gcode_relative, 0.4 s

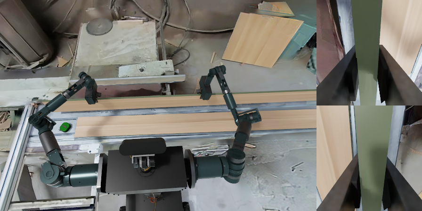R 553 -410 175, -1 3 -100, 100 0 -1, 15. L 552 371 207, -1 3 -100, -100 0 1, 15. Camera -120 -41 1328, 47 -3 -88, -6 -100 0

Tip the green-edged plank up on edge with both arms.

T1 G91 G1 X-0.4 Y21.7 Z-5.3 A-0.7 B-0.1 C0.0 S0.0
T2 G91 G1 X-0.6 Y22.6 Z-8.1 A-0.9 B0.0 C0.1 S0.0
